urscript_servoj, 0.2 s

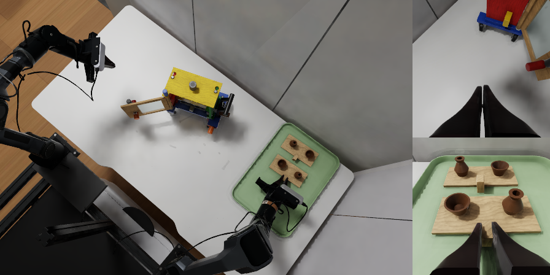R joints -23 130 -48 -29 -52 5, 460 -395 25, 88 7 -48, 8 -100 0, 12. L joints 18 91 -64 -38 58 85, 353 305 220, 38 -43 -82, -75 -66 0, 3. Camera 204 -239 1191, 16 14 -98, 64 -77 0
servoj([-0.3989, 2.2723, -0.8337, -0.5061, -0.9044, 0.0915]) # right
rq_move(225) # right
servoj([0.3215, 1.5808, -1.1109, -0.6598, 1.0165, 1.4769]) # left
rq_move(248) # left

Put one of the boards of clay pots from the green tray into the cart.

servoj([-0.3974, 2.1730, -0.7875, -0.5352, -0.8668, 0.1314]) # right
rq_move(255) # right
rq_move(249) # left
